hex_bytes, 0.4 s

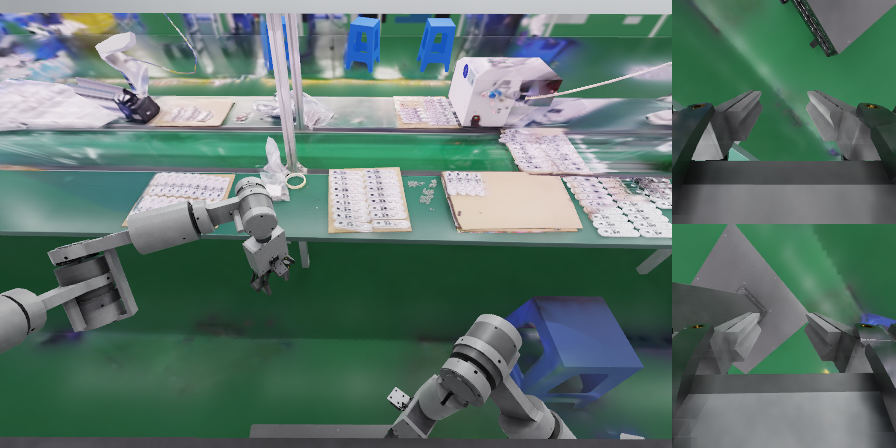R 129 767 122, -7 100 3, 69 3 72, 51. L -168 765 455, -1 100 1, -69 0 -73, 50. Base. Camera 918, 0 75 66, 100 1 0

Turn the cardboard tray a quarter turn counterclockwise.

8008008008008008004FD8008008008008008005128E27DF800
